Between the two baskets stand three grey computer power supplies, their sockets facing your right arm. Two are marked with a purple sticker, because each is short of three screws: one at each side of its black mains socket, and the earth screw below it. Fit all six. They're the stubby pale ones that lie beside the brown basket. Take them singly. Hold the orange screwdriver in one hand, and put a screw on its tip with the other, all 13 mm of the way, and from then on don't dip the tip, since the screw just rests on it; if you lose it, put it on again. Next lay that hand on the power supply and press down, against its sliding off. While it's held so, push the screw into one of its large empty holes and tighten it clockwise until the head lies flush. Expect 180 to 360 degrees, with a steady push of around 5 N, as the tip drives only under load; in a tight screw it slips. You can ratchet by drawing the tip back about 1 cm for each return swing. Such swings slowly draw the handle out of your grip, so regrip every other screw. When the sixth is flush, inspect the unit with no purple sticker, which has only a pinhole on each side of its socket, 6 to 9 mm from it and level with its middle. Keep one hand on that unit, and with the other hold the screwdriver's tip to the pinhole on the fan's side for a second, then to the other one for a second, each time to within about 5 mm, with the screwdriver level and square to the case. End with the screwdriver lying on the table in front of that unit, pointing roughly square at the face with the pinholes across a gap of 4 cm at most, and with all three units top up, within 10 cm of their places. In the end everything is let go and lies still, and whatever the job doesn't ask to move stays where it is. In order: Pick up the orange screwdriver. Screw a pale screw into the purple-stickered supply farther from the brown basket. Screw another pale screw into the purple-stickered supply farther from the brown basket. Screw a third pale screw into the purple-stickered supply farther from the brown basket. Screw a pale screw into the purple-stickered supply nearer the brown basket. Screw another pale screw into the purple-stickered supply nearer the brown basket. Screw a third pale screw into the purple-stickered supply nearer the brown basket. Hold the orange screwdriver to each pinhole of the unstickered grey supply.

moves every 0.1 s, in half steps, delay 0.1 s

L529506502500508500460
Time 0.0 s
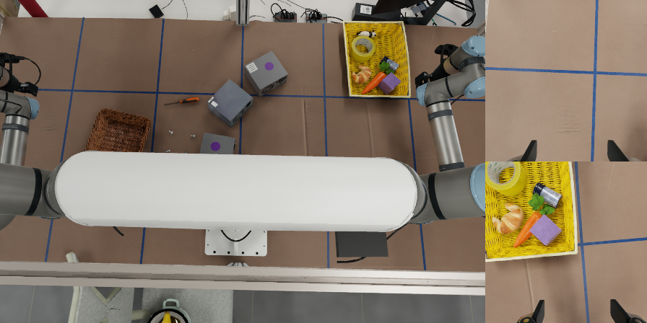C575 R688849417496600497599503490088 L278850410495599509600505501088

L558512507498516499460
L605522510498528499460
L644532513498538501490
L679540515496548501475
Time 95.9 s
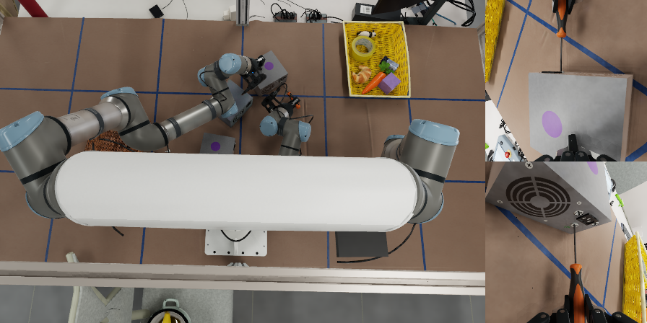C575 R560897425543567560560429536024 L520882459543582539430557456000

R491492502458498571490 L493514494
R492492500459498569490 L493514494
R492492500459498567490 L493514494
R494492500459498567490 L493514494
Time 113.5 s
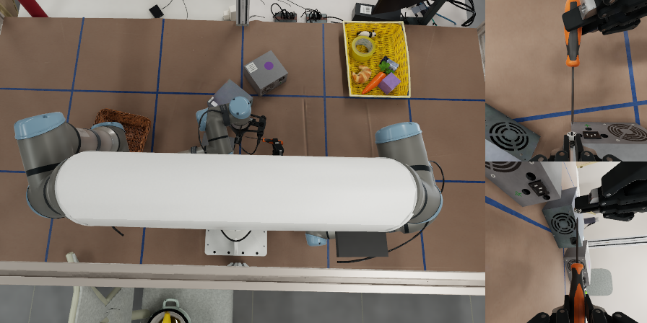C575 R533878371488529595505405530024 L497876375499600501482501402011

L526502495
L524502495
L524504495
L523504494
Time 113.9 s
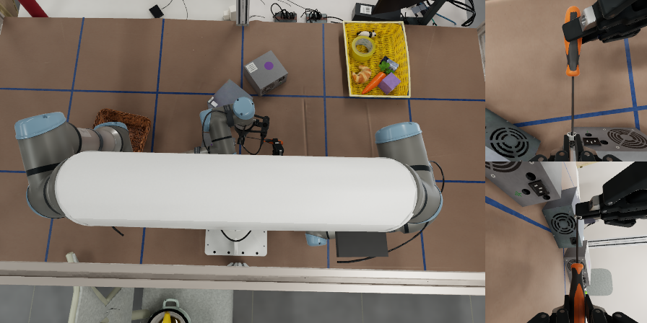C575 R533878371488529595505405530024 L500876375499600501482501402011

L520502495
L516502496
L511500499
L506500500
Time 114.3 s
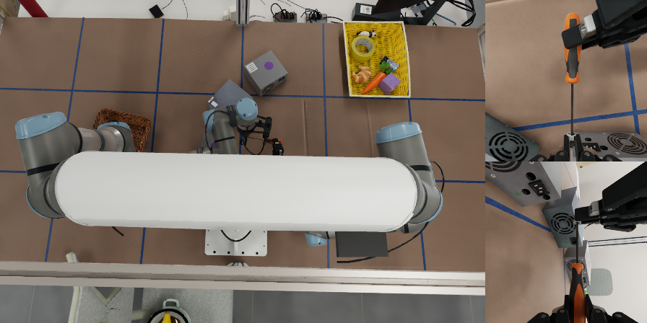C575 R533878371488529595505405530024 L502877374499600501482500402011

L504500499
hold
hold
hold
L502500501498500499516
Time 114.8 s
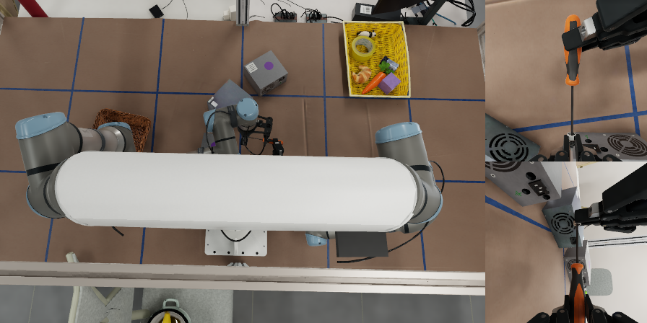C575 R533878371488529595505405530024 L502877374499600501482501402011

L502498501498500499516
L496498501498500499516
L491496502498500499516
R497502497498500501490 L462496503500500500506
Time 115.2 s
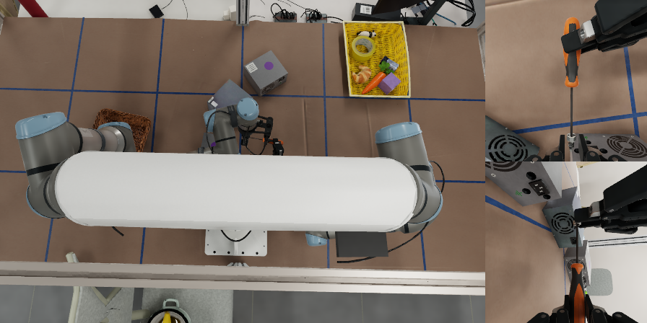C575 R533878371488529595505405530024 L503877374499600500482500402027

R495504494 L436496504
R492518479485500502490 L390504491
R486532463474500503490 L354512478
R481554436457500504490 L337520465
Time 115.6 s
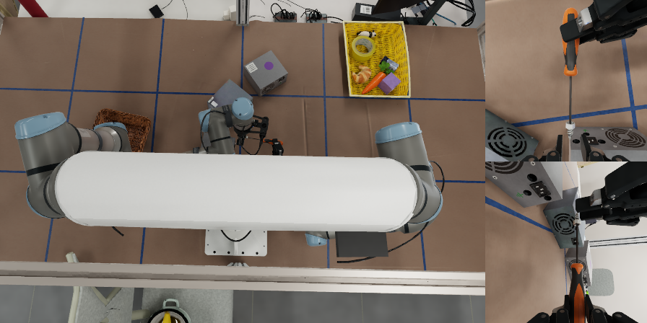C575 R532879370487533594505406533024 L495876374500600500482500402027

R477570414444502504490 L329526456
R472574410443500504490 L357526460
R469570414444500504490 L385524466
R468552438460500503490 L421522477
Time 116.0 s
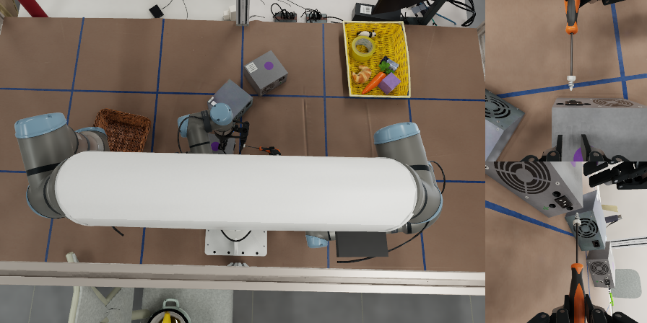C575 R530886362487549586507414551024 L479879369500600500482500402027

R465532465474500503490 L448522485
R471516485489500501490 L465522490
R477504500 L475520493
R486500504 L483518495
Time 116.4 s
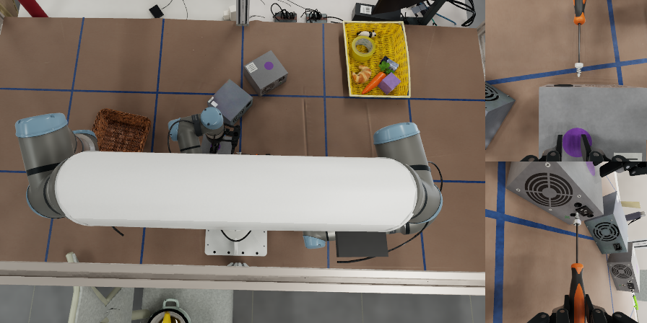C575 R525891356486560579508422562024 L471882367500600500482500402027

R494500505 L487514496
L490510497
L490508499
L492506500
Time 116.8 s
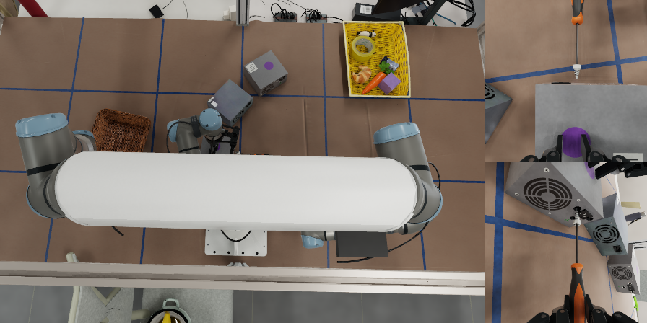C575 R524890356486560579508421561024 L471883366500600500482500402027

L492504500
L494502500
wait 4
R482500503 L496502501
R465500506501500502490 L496502499
R462500508 L496504499
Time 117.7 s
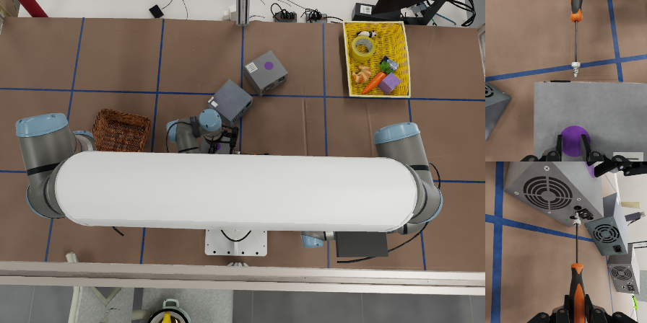C575 R524891357486560579508421561024 L470883366500600500482500402027

R463500506 L494504498
R472500504 L494504498
R478500504 L496504499
R480498503496500501490 L496504499
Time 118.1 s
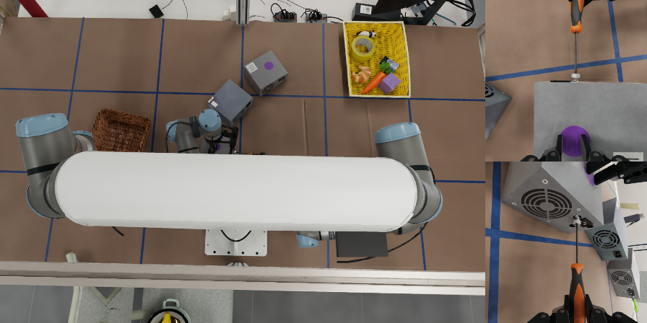C575 R520891358486559579508421561024 L470883366500600500482501402027

R481496501493500502490 L496504499
R486496498478500504490 L496504499
R491496495465500506490 L496504499
R494494492443500510490 L496504499
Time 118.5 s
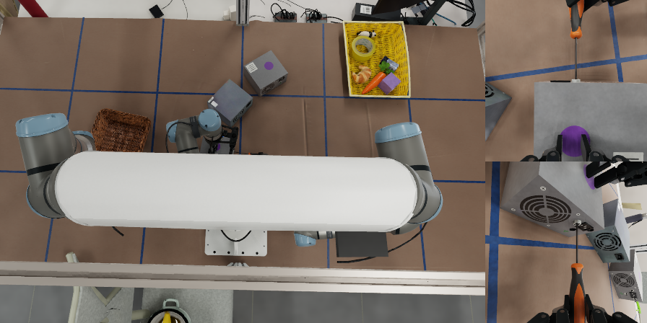C575 R518891358485563576509424564024 L470883366500600501482501402027

R493492490427498514490 L494504498
R493492490420498516490 L494504498
R493490490420498516490 L496504499
R493490490420498516490 L496504499
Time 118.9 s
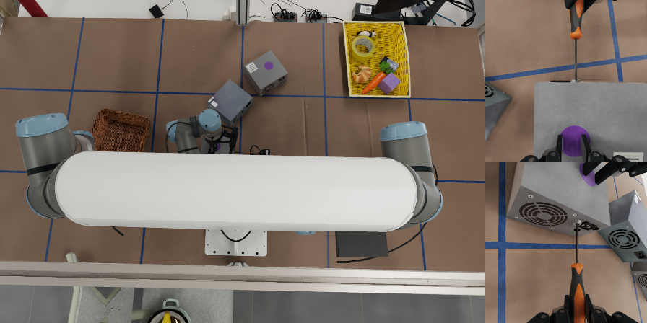C575 R518891357482582555512447584024 L470883366500600501482501402027

R494490492422500517490 L496504499
R494490492423500515490 L496504499
R493490494425500515490 L496504499
R493490496425500515490 L494504498
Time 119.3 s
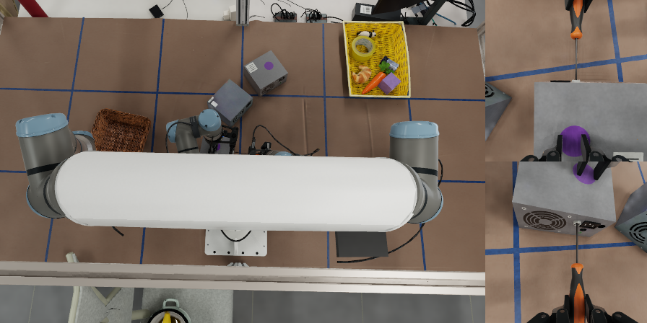C575 R518891357477593529514473595024 L470883366500600501482501402027

R495490496425500515490 L494504498
R495490496424500517490 L494504498
R495490496424500517490 L496504499
R495490496425500515490 L496504499
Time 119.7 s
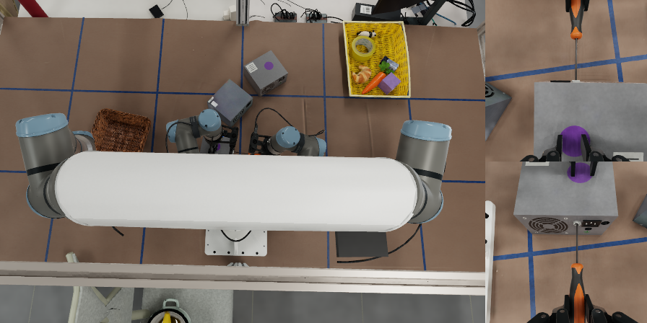C575 R517891356472596499515505599024 L470883366500600501482501402027

R496490499425500515490 L496504499
R496490499423500515490 L496504499
R496490499423500515490 L496504499
R499490498423500515490 L494504498
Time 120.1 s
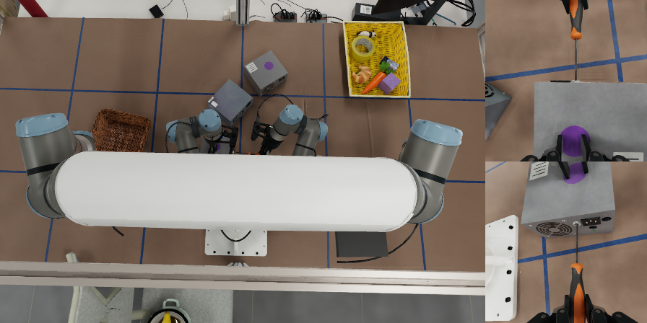C575 R517891356466587466514541590024 L470883366500600501482501402027

R499490498425500515490 L494504498
R499492498429500515490 L494504498
R499494498436500512490 L496504499
R497496497458498508490 L496504499
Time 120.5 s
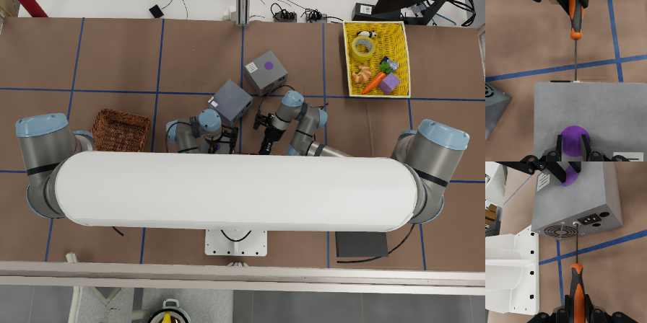C575 R517891355461573444511564576024 L470883366500600501482501402027

R496498499478500504490 L496504499
R509500498496500501490 L496504499
R520502495506500500490 L494504498
R521502498526500495490 L494504498
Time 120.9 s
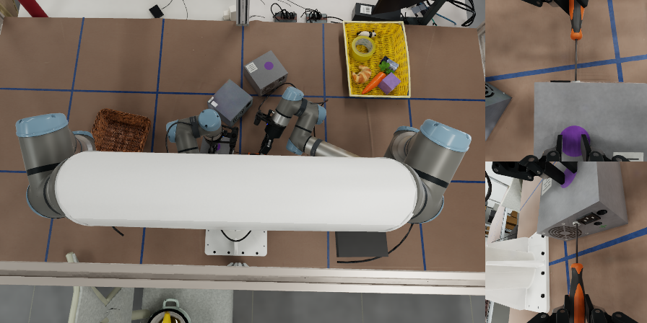C575 R517890355460565435509573567024 L470883366500600501482501402027

R521500500544500492490 L494504498
R516496503568500489490 L496504499
R511490505588498484490 L496504499
R507490506594500484490 L496504499
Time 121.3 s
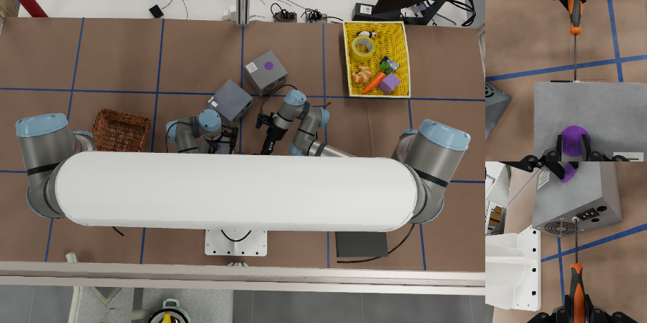C575 R519891355462575447511561578024 L470883366500600501482501402027

R505488506597500483490 L496504499
R503488505596500485490 L496504499
R501488504594500484490 L494504498
R499488502594500484490 L494504498
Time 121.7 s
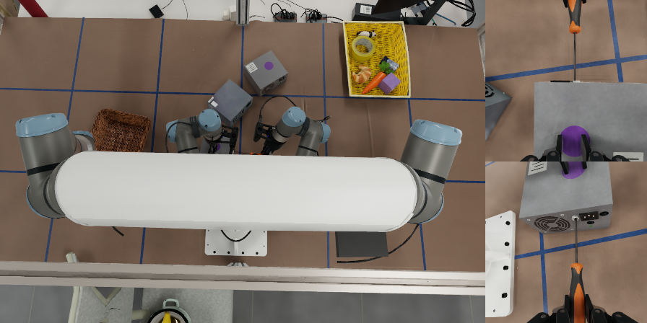C575 R520891356469594486515520597024 L470883366500600501482501402027

R499488502594500484490 L494504498
R498488499592500485490 L496504499
R499488498592500485490 L496504499
R499488496592500485490 L496504499
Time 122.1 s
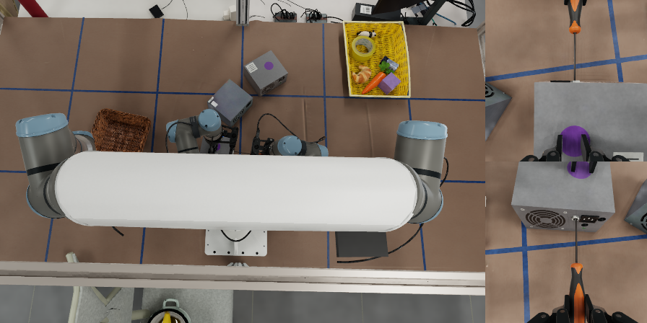C575 R520891357475595519515485598024 L470883366500600501482501402027

R497490495592500485490 L496504499
R498490493594500484490 L494504498
R498490493594500484490 L494504498
R497494495587500486490 L494504498
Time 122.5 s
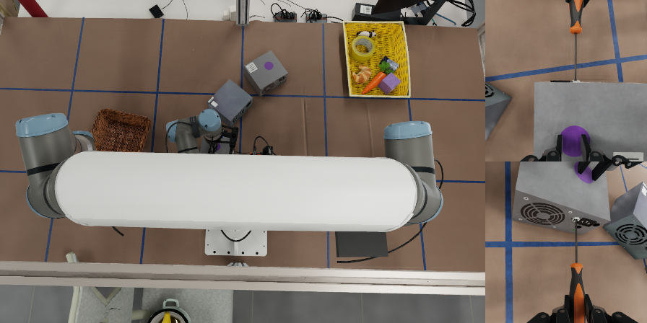C575 R520890357481582554513448584024 L470883366500600501482501402027

R494496498581498486490 L496504499
R485496502557498492490 L496504499
R478498504535500494490 L496504499
R480500503511500497490 L496504499
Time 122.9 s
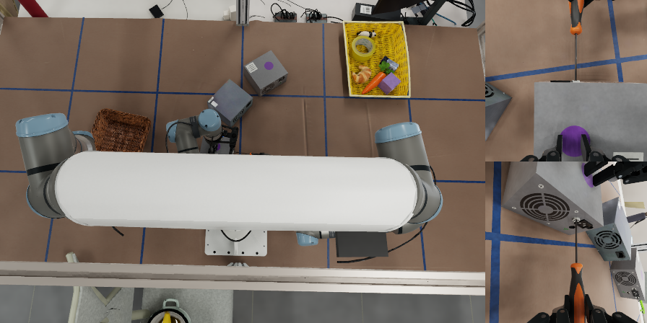C575 R519890357485561578509422562024 L470883366500600501482501402027

R485500500494500500490 L496504499
R490500497474500505490 L494504498
R493500496458500507490 L494504498
R494496492440500512490 L494504498
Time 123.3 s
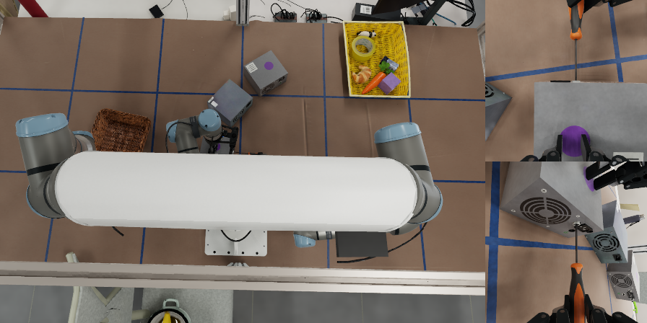C575 R518890358486562577508423564024 L470883366500600501482501402027

R493492490425498515490 L496504499
R493492490420498516490 L496504499
R493490490418498517490 L496504499
R492490491420500516490 L496504499
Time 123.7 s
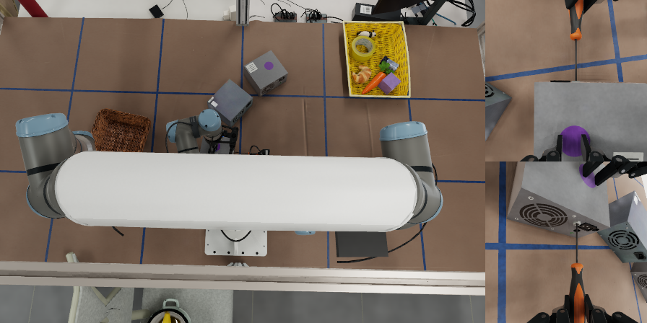C575 R517891357482579558511443581024 L470883366500600501482501402027

R492490491422500517490 L496504499
R493490494423500515490 L494504498
R493490496425500515490 L494504498
R493490496425500515490 L494504498
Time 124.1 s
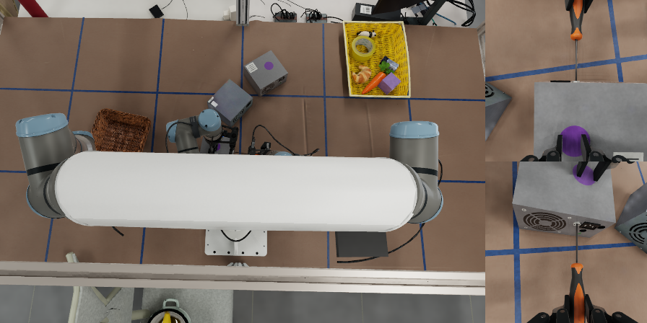C575 R517891357477593529514473595024 L470883366500600501482501402027

R493490496425500515490 L496504499
R494490498424500517490 L496504499
R494490498424500517490 L496504499
R494490498424500517490 L496504499
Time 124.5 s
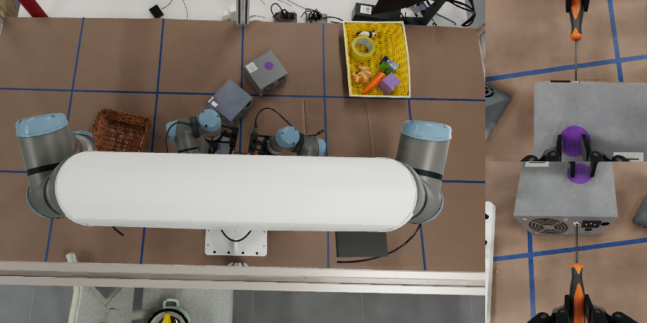C575 R517891356471596495515509598024 L470883366500600501482501402027

R496490499425500515490 L496504499
R496490499425500515490 L494504498
R496490499425500515490 L494504498
R496490499425500515490 L496504499
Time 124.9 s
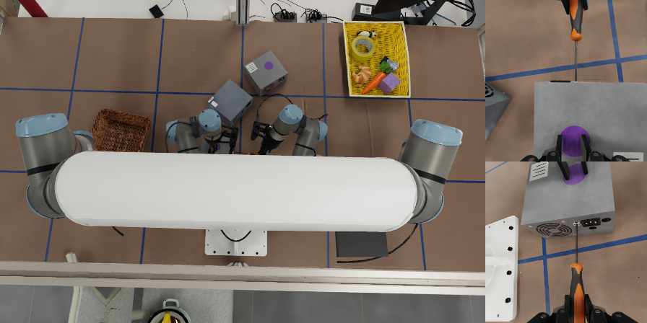C575 R517891356466587466514541590024 L470883366500600501482501402027

R498490499425500515490 L496504499
R498492499429498515490 L496504499
R498492499434498512490 L496504499
R496496499456498508490 L496504499
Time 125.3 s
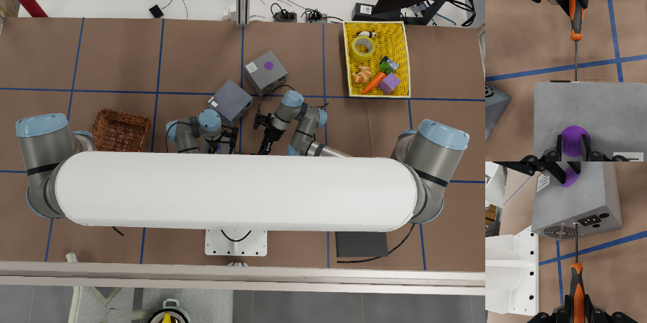C575 R517890355461573444511564576024 L470883366500600501482501402027

R496498499478500504490 L496504499
R496498499491500502490 L494504498
R496498499 L496504499
R496498499 L496504499
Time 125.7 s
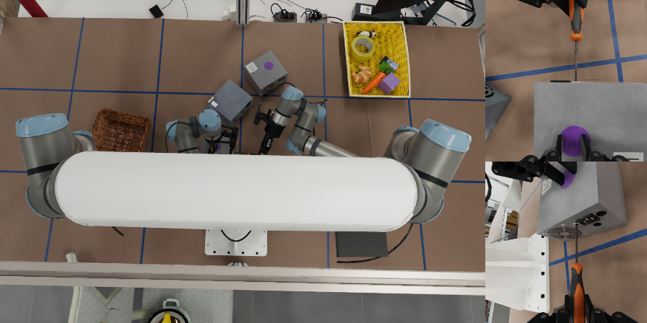C575 R517890355460564434509574567024 L470883366500600501482501402027

R496498499 L496504499
R496498499 L496504499
R496498499 L494504498
R496498499 L494504498
R496498499 L496504499
R496498499 L496504499
R496496499 L496504499
R496496499 L496504499
R496496499 L496504499
R496496499 L496504499
R507498496504500499490 L496504499
R520498495507502498490 L499502498
R520496495526502495490
R520496497544500492490
R515492500570500487490
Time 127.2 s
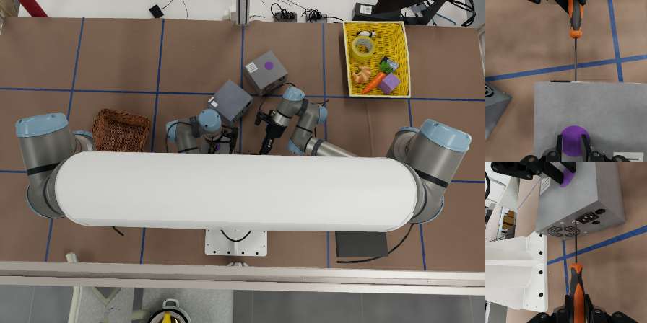C575 R518890356460567438511571570024 L470883366500600501482501402027

R511488505591500483490
R507488504599500483490
R505488506601500482490
R503488505599500483490
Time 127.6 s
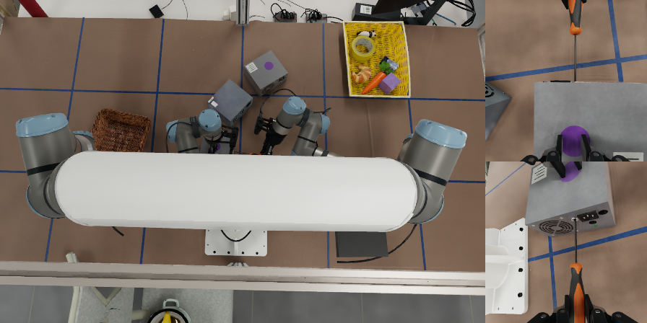C575 R519891356466589469515538591024 L470883366500600501482501402027

R501488502596500485490
R499488502596500485490
R498488499594500484490
R499488498596500485490
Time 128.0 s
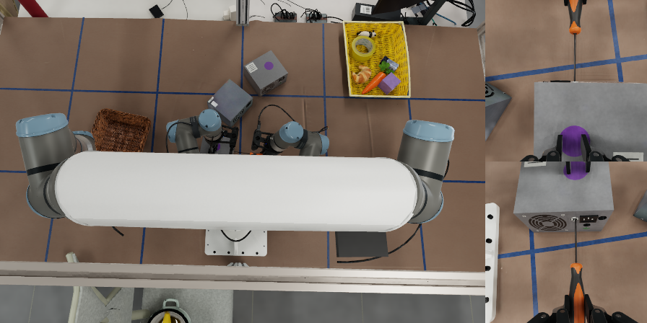C575 R519890356472596502516502599024 L470883366500600501482501402027

R497488495596500485490
R495492496589500487490
R493494496583500487490
R484496499557500490490
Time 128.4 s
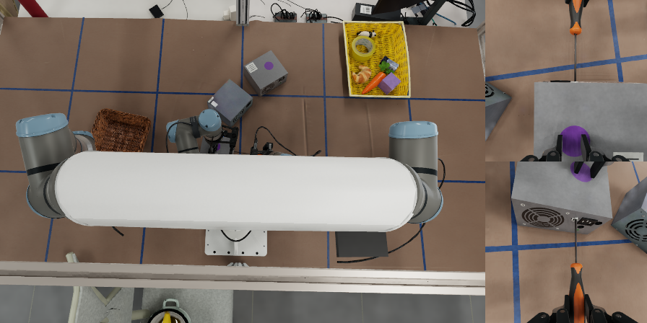C575 R519890357479589540515463592024 L470883366500600501482501402027

R479500502535500494490
R479500500511500497490
R484500499494500500490
R488498497474500505490
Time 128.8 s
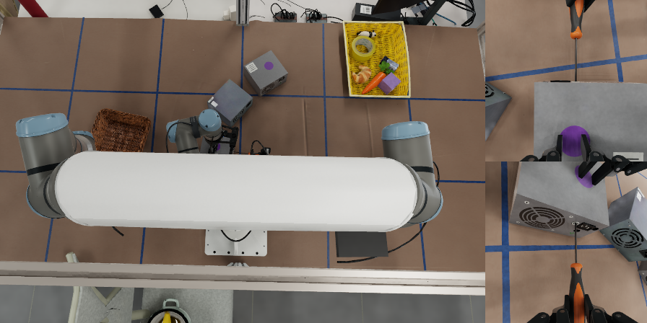C575 R517890357482581555513446583024 L470883366500600501482501402027

R493498496460500507490
R493492494442500512490
R492488493429500515490
R493486494422500517490
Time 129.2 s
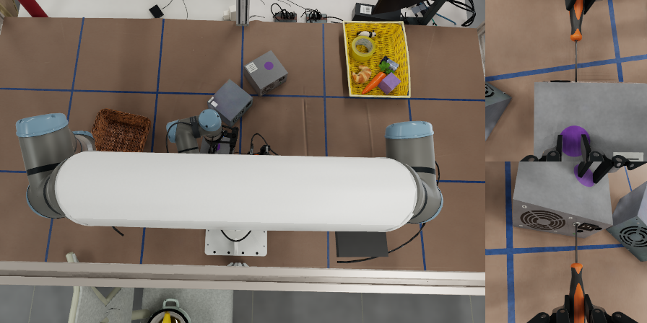C575 R517891357480588543514459590024 L470883366500600501482501402027

R493486496422500517490
R493488496422500517490
R494488498424500517490
R494490498425500515490
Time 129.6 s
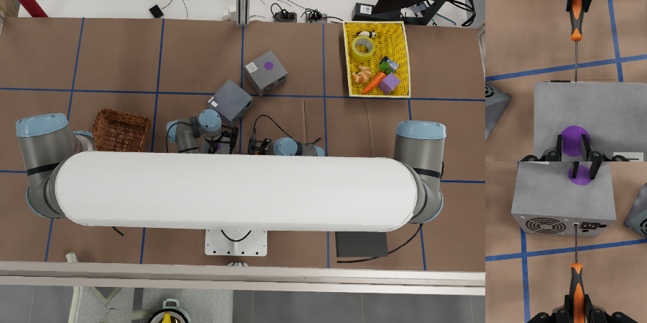C575 R517890356475596513516491598024 L470883366500600501482501402027

R494490498427500516490
R494490498427500516490
R496490499427500516490
R496490501427500516490
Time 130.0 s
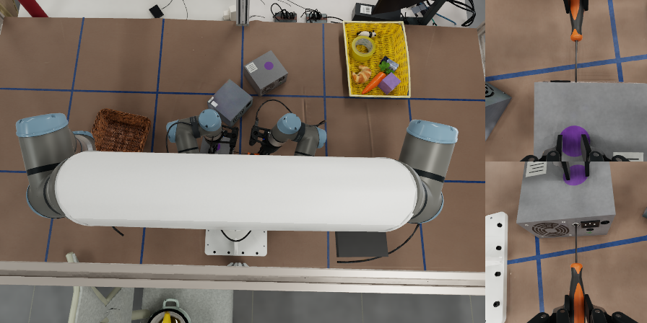C575 R517890356468593479516527595024 L470883366500600501482501402027

R496490501427500516490
R498490501427498516490
R498490501427498516490
R498490499431498513490
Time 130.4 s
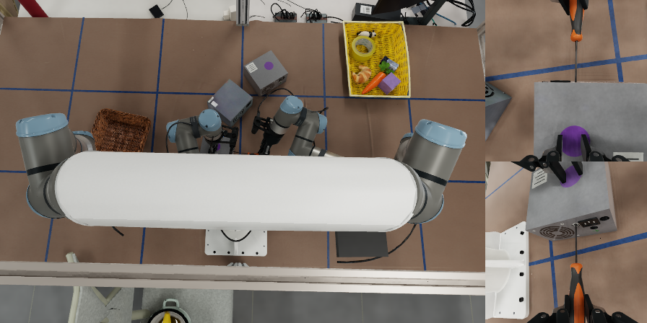C575 R517890356464582455514552584024 L470883366500600501482501402027

R498492499436498512490
R496494499458500508490
R496498499477500506490
R496498499491500503490
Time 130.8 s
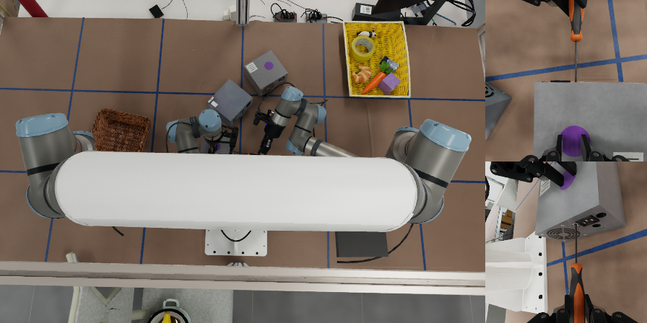C575 R516890356460566436511572568023 L470883366500600501482501402027

R496498499
R496498499
R496496499
R496496499
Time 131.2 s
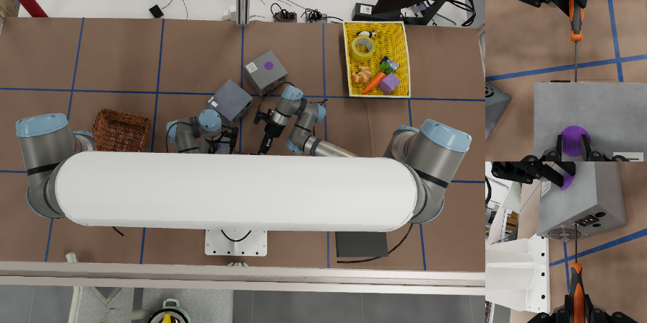C575 R516890356460564434510574566023 L470883366500600501482501402027

R496496499
R496496499
R496496499
R496496499
R496496499
R496496499
R496496499
R496496499
R518496495 L499498498
R540496491 L497494497
R555494491506500500490 L488478492498502499500
R565494492511500497490 L479462487498506499500
R553486503526500495490 L441454468499516498500
R540480514542500492490 L406452451499526498500
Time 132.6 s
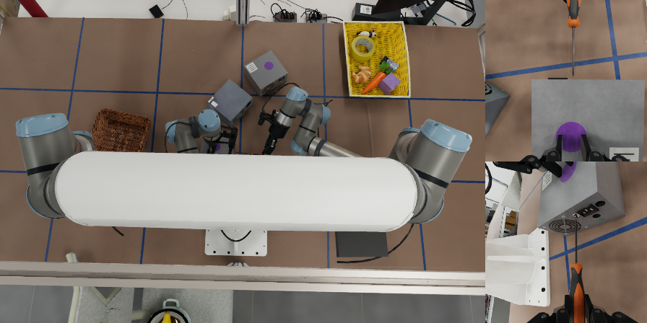C575 R523890355460566437510572569023 L468881365500600500481500402027

R529474523551500490490 L361476428500536500500
R521470527557500490490 L329498408500546500500
R519470527560500488490 L324534404500548500500
R517470526559500490490 L326560405500548500500
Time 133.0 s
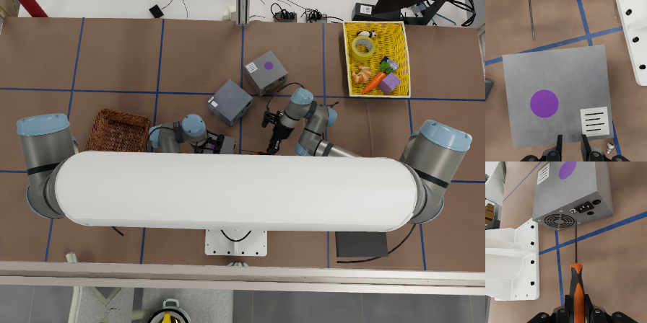C575 R526887358463578450513558581023 L453879358500600500469500405027

R517470526559500490490 L347578417501542498500
R517470526559500490490 L367586427501536498500
R517468526559500490490 L405574449501526498500
R518468524557500490490 L437562465501518498500
